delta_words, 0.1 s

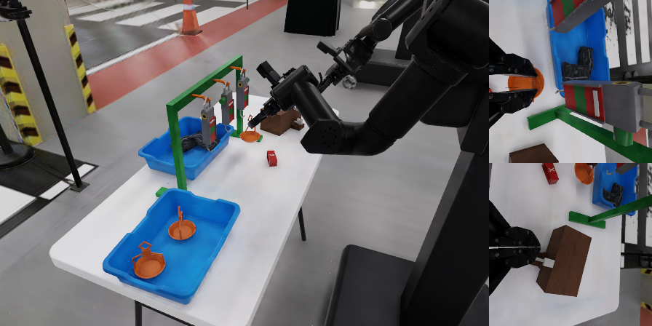R 263 559 1276, -57 80 18, 30 0 95, 0. L 31 576 1094, -56 74 37, 55 -1 84, 19. Camera 721, 0 57 83, 100 0 0

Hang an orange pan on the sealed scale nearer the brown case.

R right 0 L down 2 away 6 tipaway 0 close 7
